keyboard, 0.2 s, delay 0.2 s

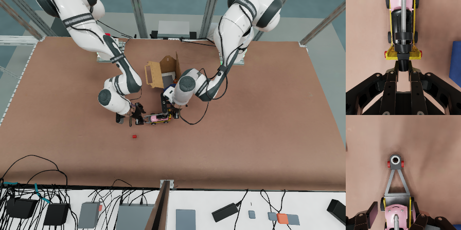R -184 853 270, 28 96 4, -10 -1 100, 61. L 5 827 295, -17 99 -1, -12 -1 99, 20. Camera 932, 1 95 32, 100 -1 0

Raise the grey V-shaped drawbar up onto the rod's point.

R> a11 f4 s1 l1 L> w1 x20
